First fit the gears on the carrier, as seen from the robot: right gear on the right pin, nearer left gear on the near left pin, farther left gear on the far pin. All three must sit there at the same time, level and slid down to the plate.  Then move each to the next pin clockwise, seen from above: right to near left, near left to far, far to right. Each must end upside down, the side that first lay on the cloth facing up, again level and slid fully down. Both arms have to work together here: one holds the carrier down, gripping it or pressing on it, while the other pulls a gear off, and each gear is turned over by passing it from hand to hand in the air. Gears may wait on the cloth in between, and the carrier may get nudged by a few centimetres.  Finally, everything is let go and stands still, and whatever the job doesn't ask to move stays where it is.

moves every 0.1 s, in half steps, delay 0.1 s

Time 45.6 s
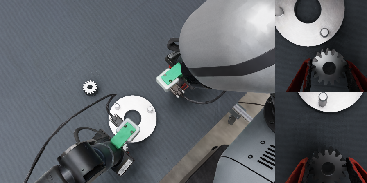C572 R525686315473594478437500577042 L488689271523594525575499434042

L503498506
L503498506
L504500507
L504500507
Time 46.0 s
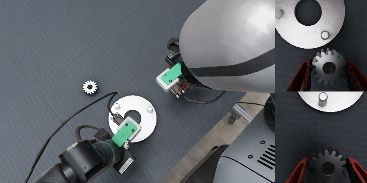C572 R525686315473594478437500577042 L489689272523594525575499434042

L504500507
L504500507
L504500507
L506500506
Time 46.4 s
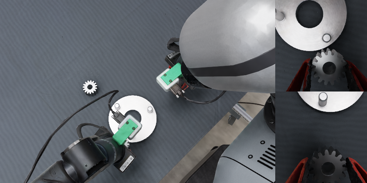C572 R525686315473594478437500577042 L489689273523594525575500434042

L504498504
L503498503
hold
hold
